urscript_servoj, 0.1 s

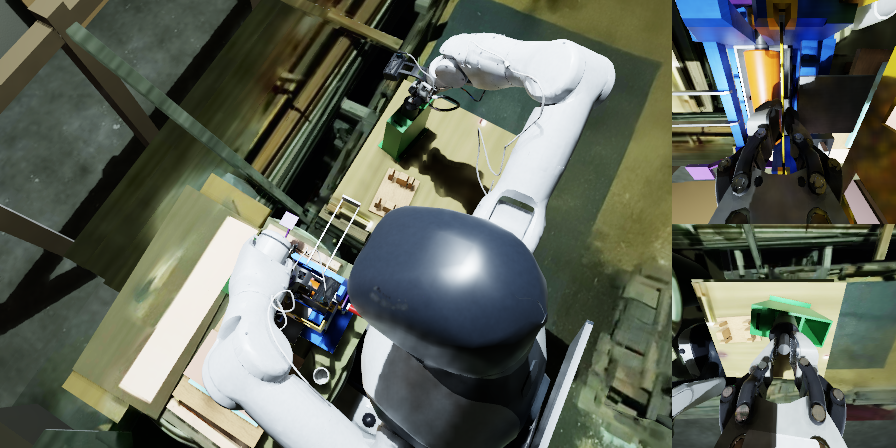R joints -90 40 47 -96 27 -17 21, 319 -607 238, 34 -5 -94, 0 -100 5, 15. L joints 151 99 -127 -80 85 -38 40, 325 4 160, -28 2 -96, -4 100 3, 3. Camera 150 125 1337, 15 -27 -95, -87 -50 0
servoj([-1.5712, 0.6993, 0.8133, -1.6810, 0.4799, -0.2922, 0.3706]) # right
rq_move(223) # right
servoj([2.6400, 1.7340, -2.2179, -1.3911, 1.4762, -0.6584, 0.6997]) # left
rq_move(249) # left

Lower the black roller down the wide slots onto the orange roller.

servoj([-1.4853, 0.8098, 0.7906, -1.7089, 0.5429, -0.3501, 0.4380]) # right
rq_move(255) # right
servoj([2.6850, 1.7470, -2.2037, -1.3634, 1.4821, -0.6478, 0.6838]) # left
rq_move(255) # left
